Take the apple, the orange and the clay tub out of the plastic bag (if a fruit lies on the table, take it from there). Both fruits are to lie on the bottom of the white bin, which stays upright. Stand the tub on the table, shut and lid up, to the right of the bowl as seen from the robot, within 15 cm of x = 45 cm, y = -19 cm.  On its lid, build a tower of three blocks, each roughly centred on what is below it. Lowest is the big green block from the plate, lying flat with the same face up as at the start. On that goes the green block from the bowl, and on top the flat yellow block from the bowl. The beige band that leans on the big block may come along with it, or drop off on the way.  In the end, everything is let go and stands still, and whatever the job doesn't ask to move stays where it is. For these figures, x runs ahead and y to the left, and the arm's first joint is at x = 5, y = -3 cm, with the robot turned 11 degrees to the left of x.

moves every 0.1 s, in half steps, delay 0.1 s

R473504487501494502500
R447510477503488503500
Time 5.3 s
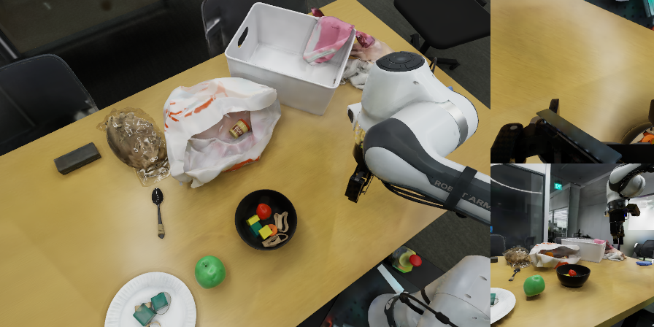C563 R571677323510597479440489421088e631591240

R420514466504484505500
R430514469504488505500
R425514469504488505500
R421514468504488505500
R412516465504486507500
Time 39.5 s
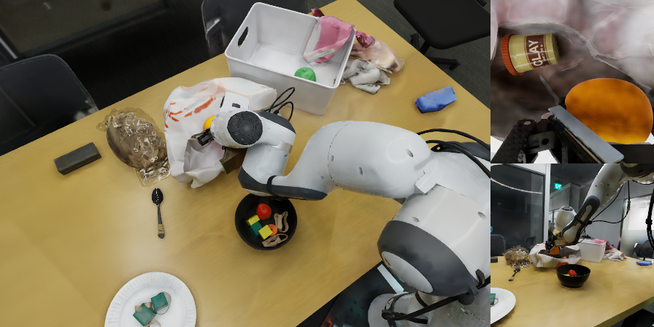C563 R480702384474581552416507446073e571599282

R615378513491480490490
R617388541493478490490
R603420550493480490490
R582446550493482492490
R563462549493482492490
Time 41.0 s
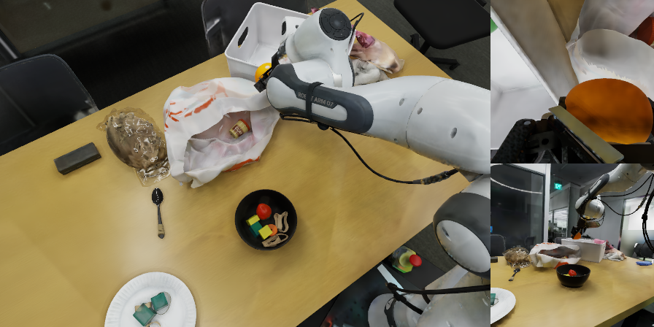C563 R517677411469586540432510427073e588593283

R525484566492486496490
R531482574492486496490
R523484560495488497490
R524486564495488497490
R523486566495486497490
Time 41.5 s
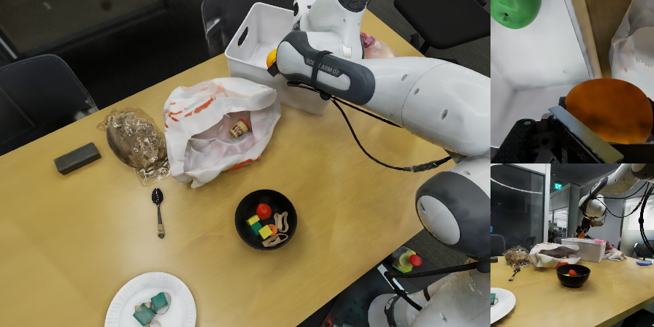C563 R526675423469588537437511423073e586597290

R530484577493486498490
R521486562495488497490
R521498567495486497490
R518510570493484498490
R522516579493482498490
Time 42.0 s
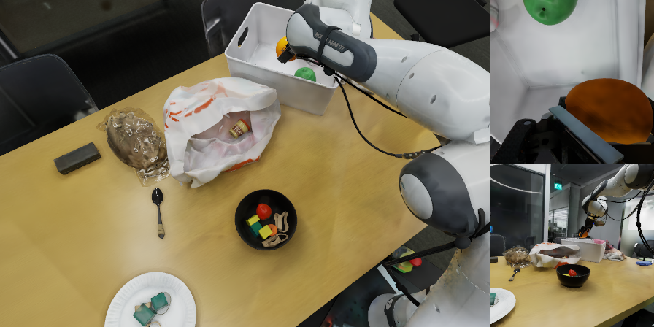C563 R534675435469589534443511419073e585603299

R516512566495486497490
R509530562495490497490
R496546556493492498490
R492562555493494498490
R490548543493496498490
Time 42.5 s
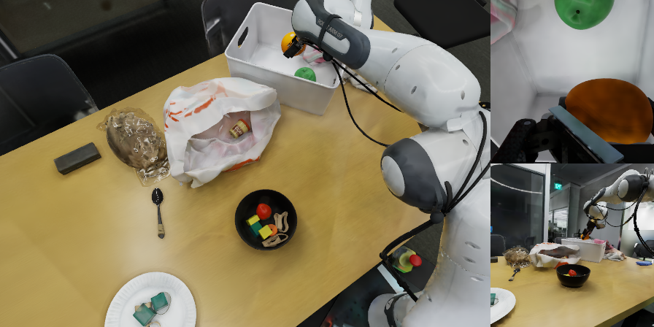C563 R538682446469590530448510415073e584612310

R486556536493498498490
R479560527493498498490
R476570524493498498490
R478552517
R479556519
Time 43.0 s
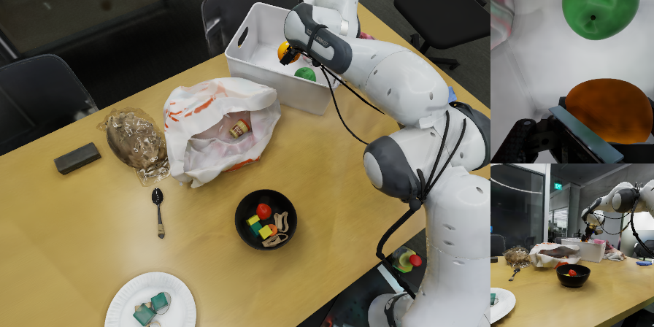C563 R537696452471592527450509414073e582622318

R479560519496500499490
R477566522
R479554521
R480548523
R481540520498502501490
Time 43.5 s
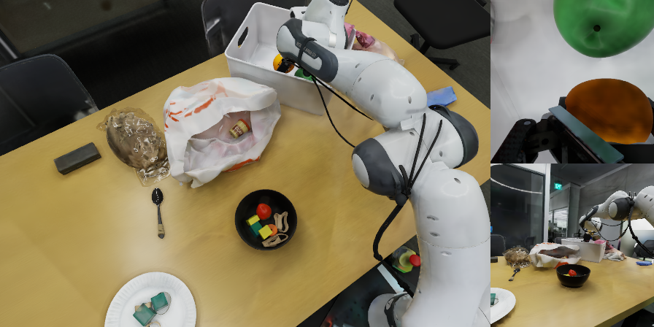C563 R535709453473593524451508413073e580630322

R483532520
R484526517
R486520515
R485514513
R487510512
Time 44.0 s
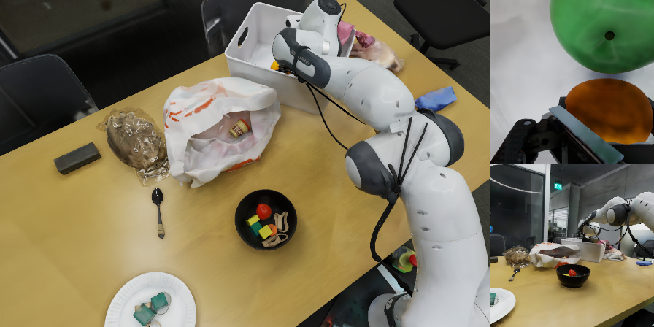C563 R533717455473594523452508413073e579637325

R487508512
R487508512
R487508512499504503490
R489502512
R490498509
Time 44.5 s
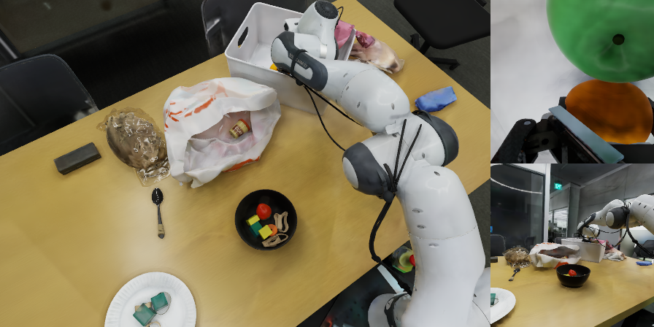C563 R532721456473594523452508413073e578640326

R492496507
R493496504498506501490
R492496502498506501490
R492496502498506501490
R494496502
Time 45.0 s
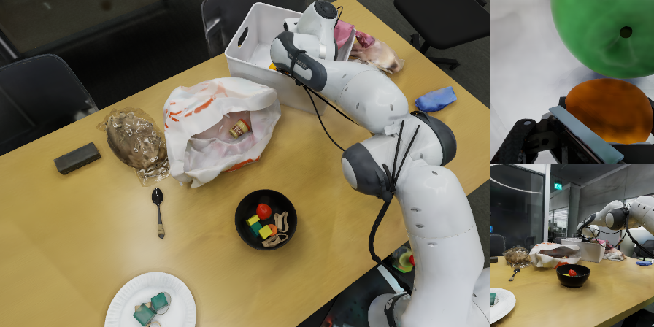C563 R532721457473593524452508413073e578641327

hold
hold
R503498497
R505498496
R503498497
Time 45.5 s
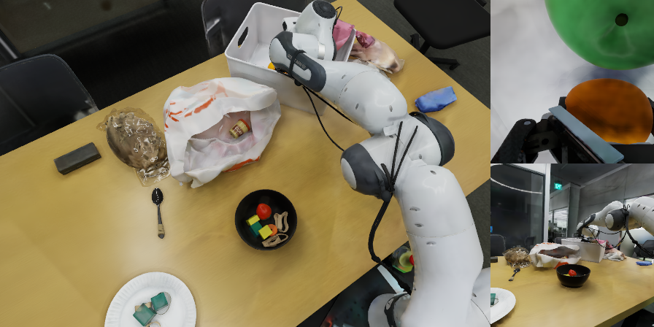C563 R531720457473593524450508414073e578642327

hold
hold
hold
hold
R499500498498500501515
R501500497498500501515
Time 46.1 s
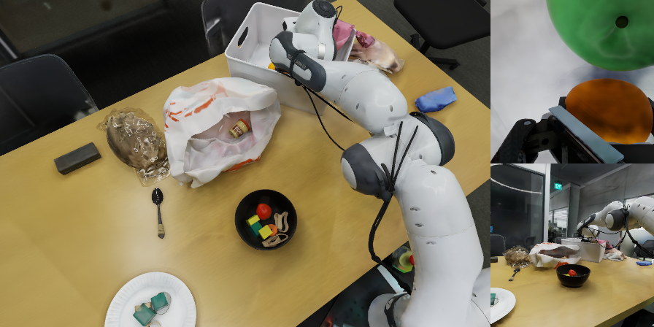C563 R531720457474594524450508414073e578642327

R500500500500500500515
R500500500500500500509
hold
hold
hold
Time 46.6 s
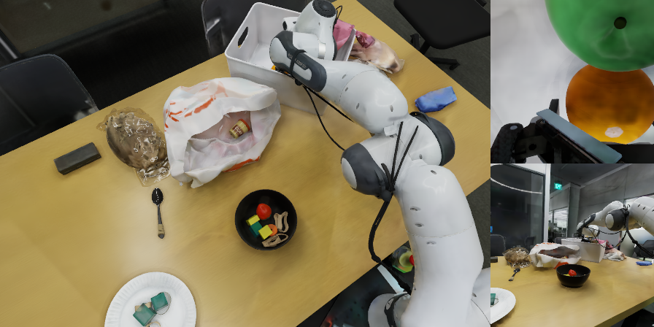C563 R531720457473594523450507414088e579642327

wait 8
R508454493503500501500
R518410484503500503500
R528370477504500505500
R537346463504500507500
R542342452502498506500
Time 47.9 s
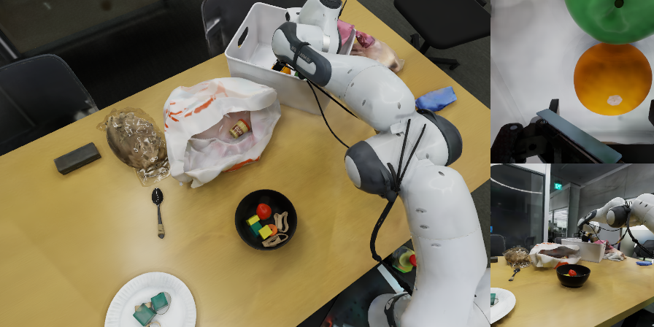C563 R532709458472592526449509414088e580636325

R541348443502498506500
R531362430502498506500
R521376418502498506500
R507416414497514503469
R497450415492528502469
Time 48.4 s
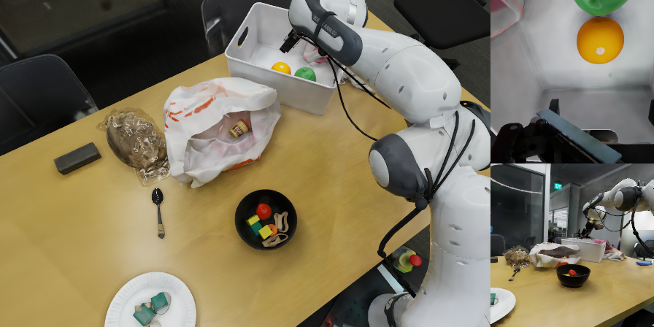C563 R536680452468590530447509416087e584619316

R487480416487542500472
R485498423487548500481
R479506427490552501491
R480508429492554500500
R479510427492554502500
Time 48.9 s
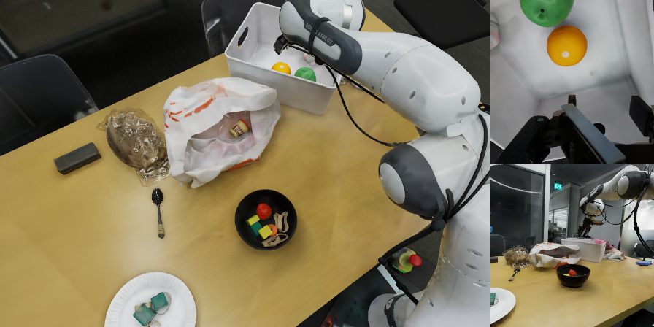C563 R531675440475592530428503431057e582609306

R479508425492554502500
R478508423492556502500
R479508425492556502500
R477508426493554504500
R477508426493554504500
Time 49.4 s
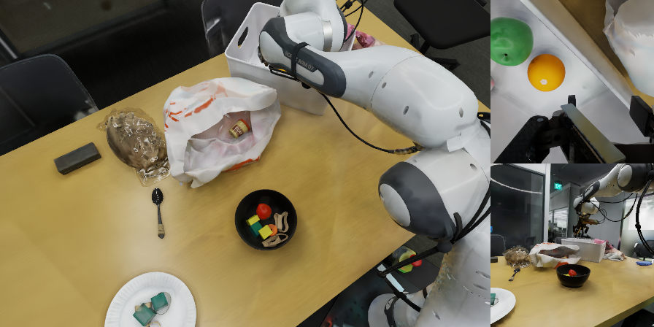C563 R523677428486594530409499459058e578604298

R477508426491554505500
R479508425490554503500
R478510421489554504500
R477510419489554504500
R475512420489554504500
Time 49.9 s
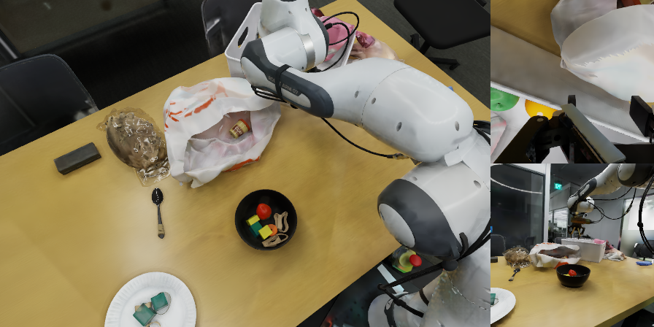C563 R515679416494596528400496492058e575602292

R476514422488554502500
R477518427488554502500
R479522431488554502500
R479528439488554502500
R479534446488554502500
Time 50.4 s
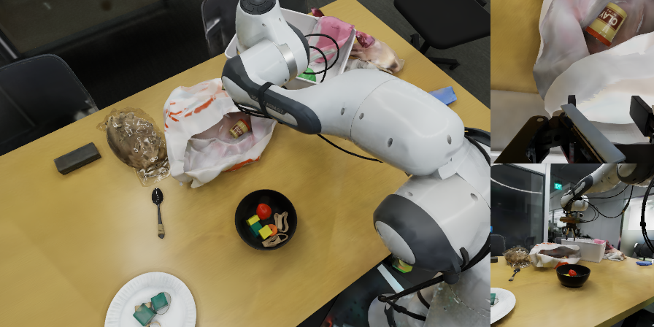C563 R508682402501598522404495526058e572602288

R477540453490554501500
R475544460490554501500
R474546464488550502500
R475544472489546504500
R475538479491538505500
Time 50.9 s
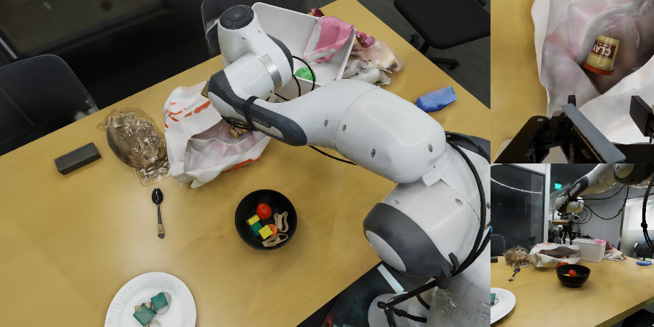C563 R503689393507599514417498556058e568604287

R476532484493532504500
R479524486493526504500
R481518487493522504500
R484516488493520504500
R486514490493518504500
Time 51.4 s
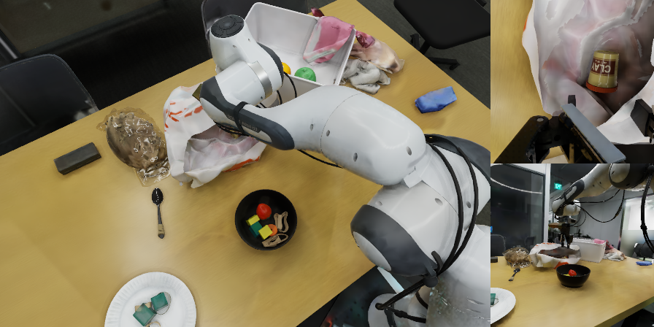C563 R500695390508599510428499569058e565606288

R486516490495516504500
R484516490495516504500
R487512492495512504500
R487506493495508504500
R492502496497506503500
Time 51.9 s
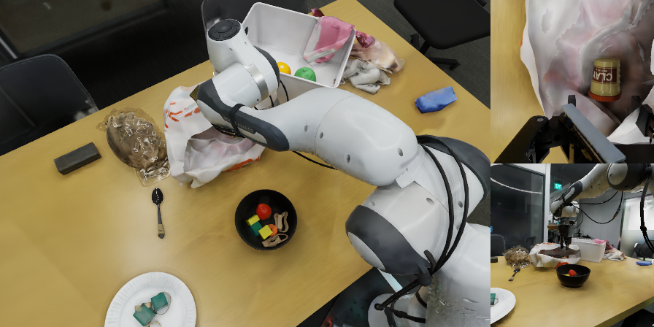C563 R499698389509599508434500575058e563607289

R493500498497504503500
R494500495
R494500495
R495500497
R496502499
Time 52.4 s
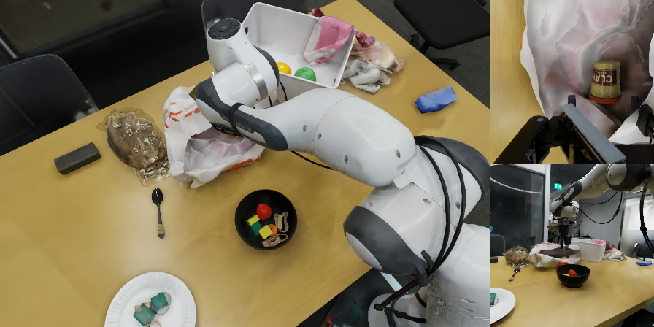C563 R498698389508599507435500576058e563608289

hold
hold
hold
hold
hold
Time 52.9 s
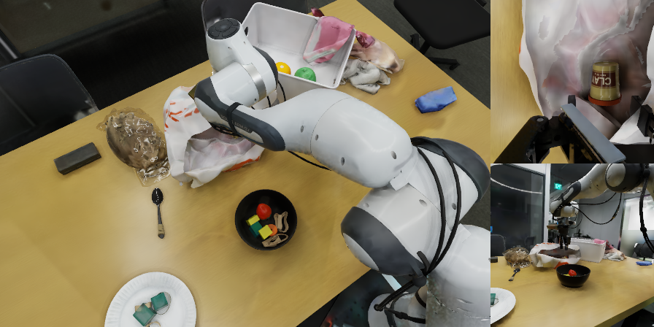C563 R498698389508599506436500577058e562609289

hold
R499522509
R497544516
R493566525
R490578536
R489580539
R488574537
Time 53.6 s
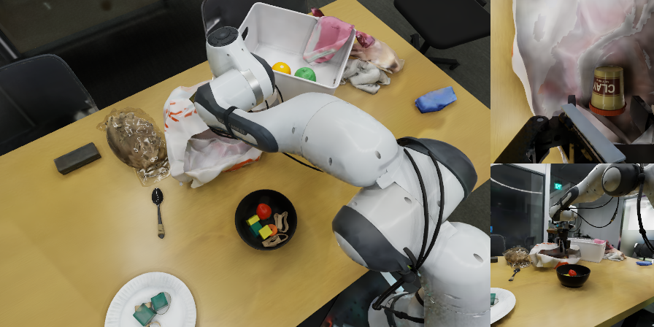C563 R498706390509599505436502577058e559612291

R488554529
R488542523
R488534516502498506500
R490532514502498506500
R491524511502498506500
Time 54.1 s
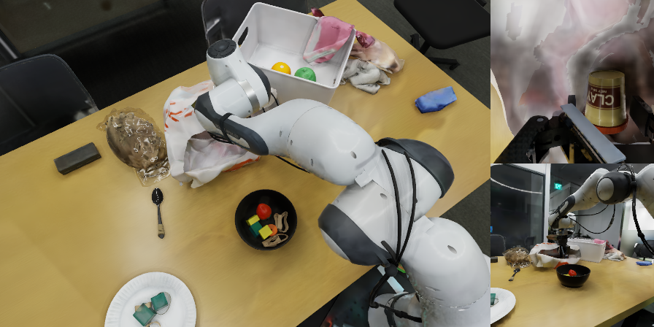C563 R498716393510599505436503577058e556617294

R493522511502498506500
R493522511502498506500
R493522511502498506500
R492524509502498506500
R492526509502498506500
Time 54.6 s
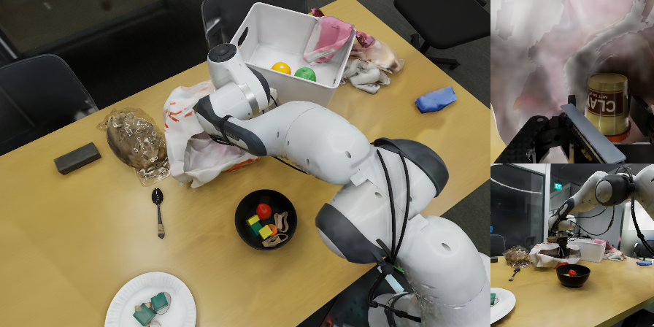C563 R498719394510599505435503576058e555619294

R492522507502498506500
R494516506502498506500
R494510506502498506500
R494506506502500506500
R494506506502500508500
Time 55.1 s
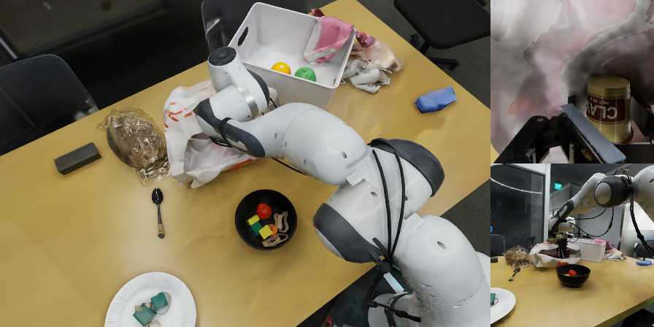C563 R498722394511599505435503576058e554620295

R493506504502500508500
R496506501
R499504498
R501500496
R502496493
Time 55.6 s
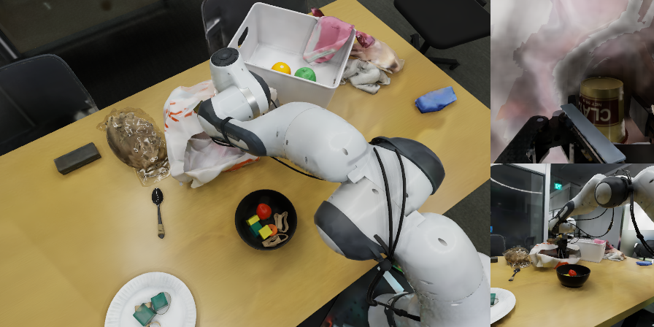C563 R497723395508599506435500576058e555620296

R502496493
R502494493
R503494495
R503496497
hold
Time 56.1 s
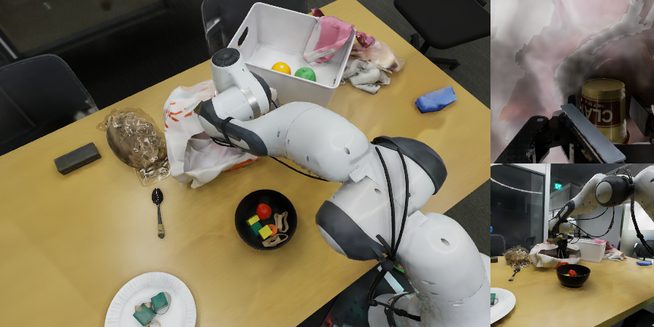C563 R497723395507600506435500576058e555619296

hold
hold
hold
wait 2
R499500503499500498460
R499500503499500498460
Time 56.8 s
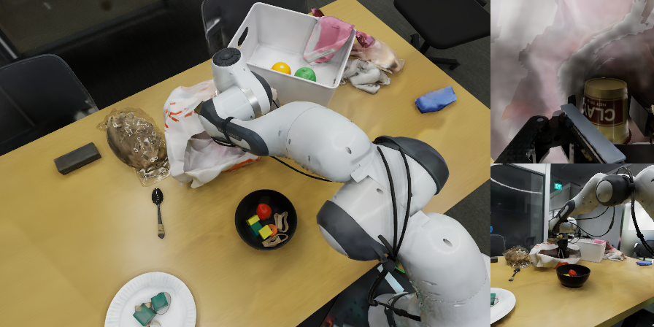C563 R497723394507600506435500576058e556619296

R499500503499500498460
R499500503499500498460
R499500503499500498460
R499500503499500498460
R499500503499500498460
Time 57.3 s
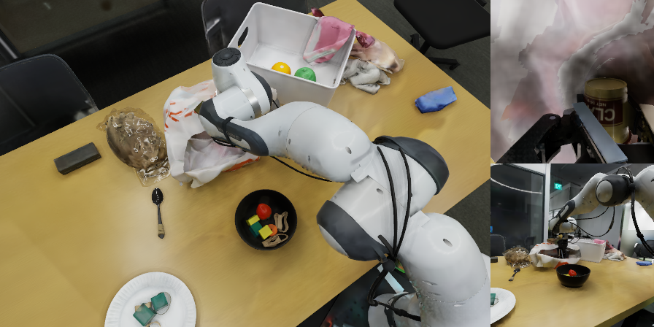C563 R497723394507600506435500576041e556619296

hold
hold
hold
hold
hold
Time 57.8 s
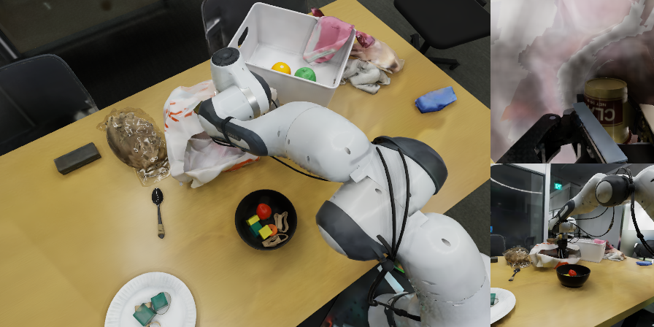C563 R497722394507600506435500576041e555619296

hold
R503500503
R505500503
R504500501
R504500501
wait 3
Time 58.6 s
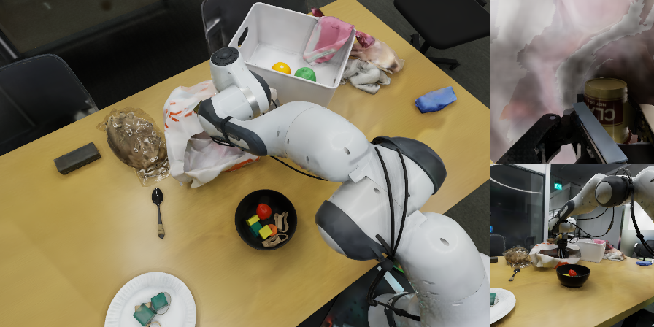C563 R497722395508600506435501576041e555619296

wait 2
R499470496
R496442495
R500402485
R502370474
R521352460
R538348448502502499490
R566388450510502491490
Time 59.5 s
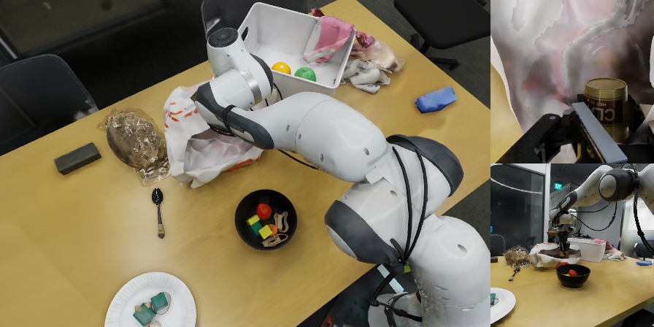C563 R498705394509599506434501575041e559614293

R588430452517502482490
R584470455519502480490
R585498457521502479490
R585508463523502480490
R591512468523500480490
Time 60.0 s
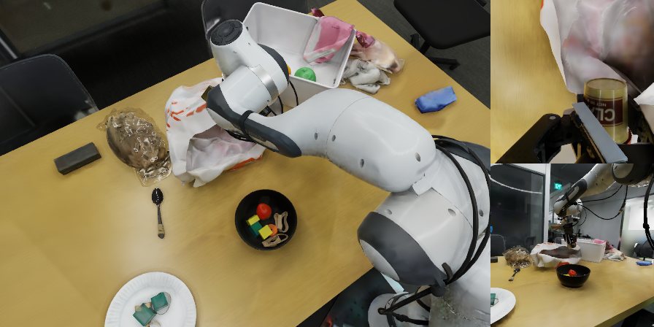C563 R513693390523596517435503576041e566603284

R595510468523500480490
R595508468524498482490
R592506467524498484490
R590506466524496484490
R587508465522496485490
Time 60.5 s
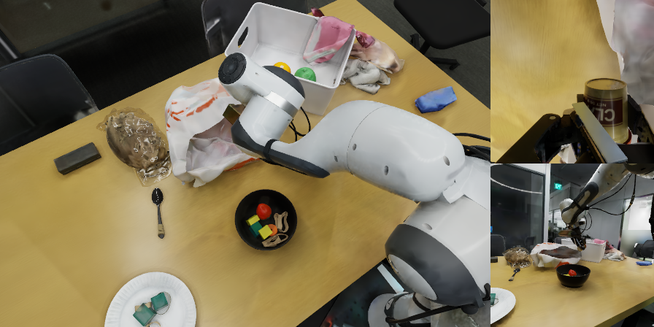C563 R532694389542586531436504577041e573597278

R587508463522496485490
R585512465522496485490
R585514465523496487490
R585516465521496485490
R557512468515496493490
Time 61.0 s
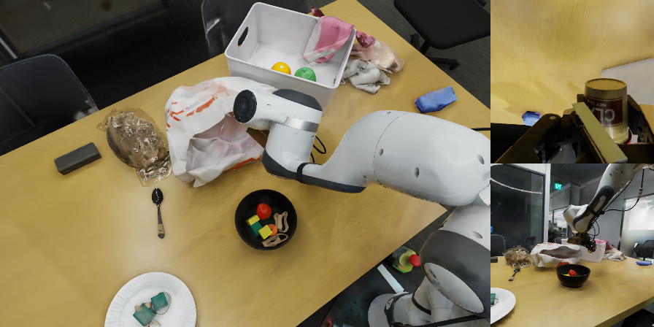C563 R551695387556571543437503577041e580593275

R555522468515496489490
R558530470522496483490
R548532473520496483490
R536548474523496478490
R523558480527496473490
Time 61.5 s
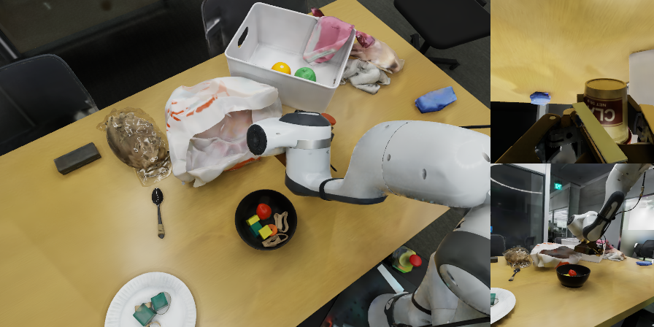C563 R563699385563558551436501577041e583592274

R510566486523498474490
R499568490521498479490
R490552495512498486490
R487542500508496493490
R486534502506496498490
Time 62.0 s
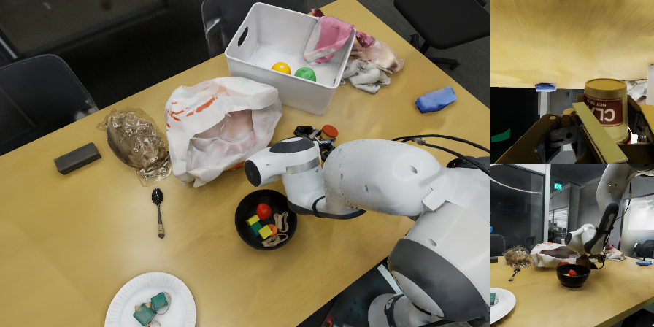C563 R568710382570541558436501577041e571597275

R486530502
R484530503
R484532501499496504490
R484532501497496505490
R484532501497496505490
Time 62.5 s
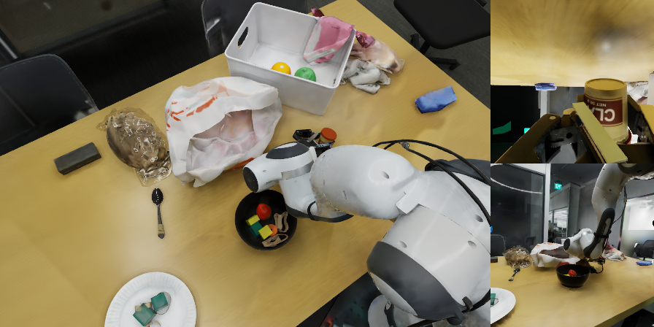C563 R568714383572538559436501577041e565600276

R485534500498496507490
R485532500498498507490
R487526500498498507490
R487522500498498507490
R487518498496498508490
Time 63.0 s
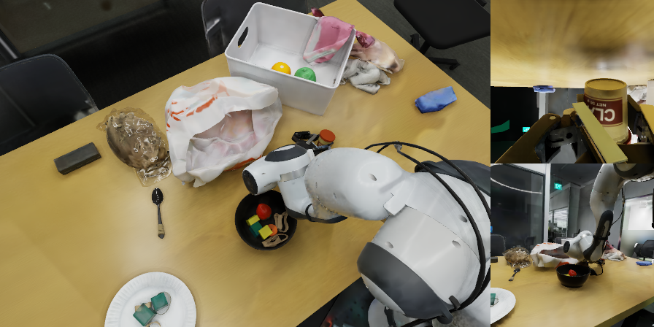C563 R568716383571537559436501577041e563602276

R487518498496498508490
R487516498496498508490
R491514497498498507490
R495508497
R497504497
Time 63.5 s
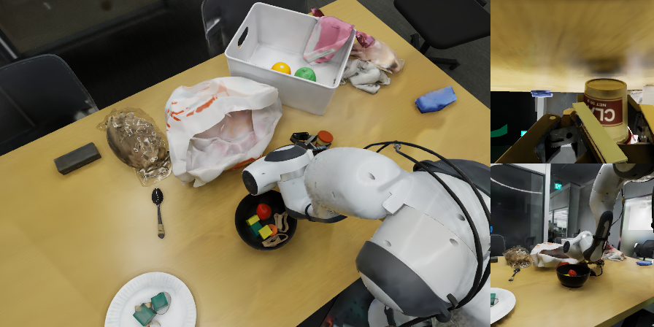C563 R566718383570540560435501576041e563602277

hold
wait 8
R503502497
R503502497498500501535
R503502497497500499535
R503502497499500498535
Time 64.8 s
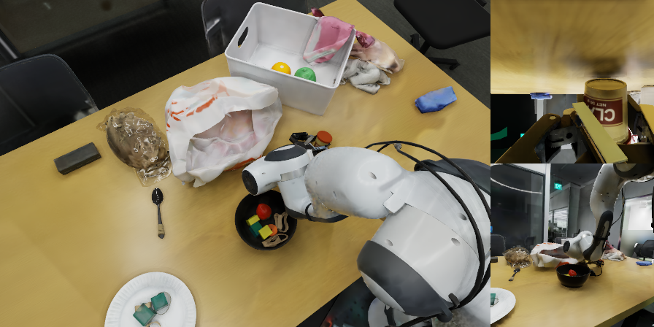C563 R566719383569541560435500576045e563602277

R504498499499502498528
R503494501499502498520
R503494503501502497511
R503494503
R501494502
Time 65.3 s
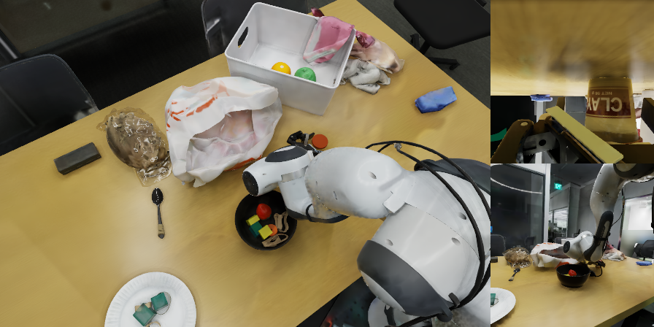C563 R566719382569541559435500576077e563602277

R501494502
R501494502
R501494502
R501494502
hold
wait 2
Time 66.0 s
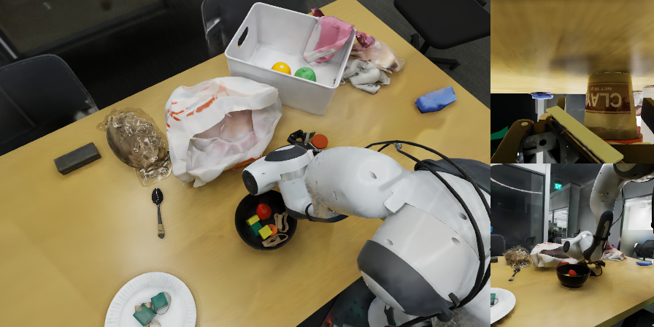C563 R566718383570540559435500576076e564602277

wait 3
R491462492487500512500
R483422484479500525500
R460400464471498534500
R446392441468496537500
R438418423472494532500
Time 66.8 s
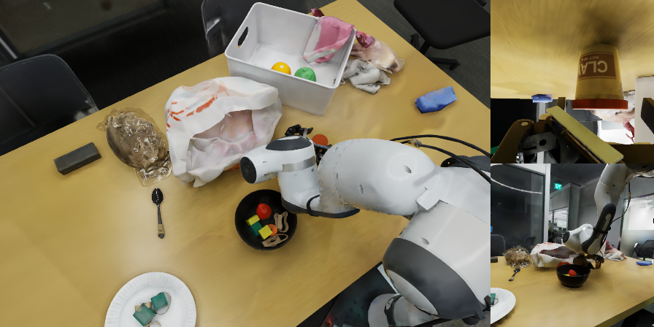C563 R562710382566550555436500577076e572597275

R437450411476494524500
R436480407483494518500
R453496429488494510500
R455500435490496507500
R453496435488496508500
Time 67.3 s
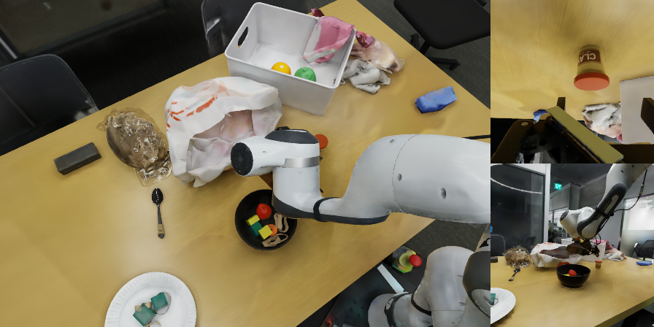C563 R549700369557566550434500575076e587590271

R445492429486496510500
R454488445490496509500
R452486446490496509500
R447486443490496509500
R439484437490498509500
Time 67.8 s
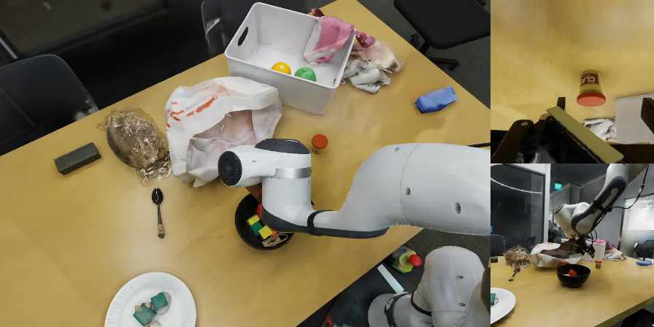C563 R539700358552572546432502574076e589589269

R451486450492498507500
R449486449492498507500
R446490448490498509500
R439488439490496509500
R451490450492496507500
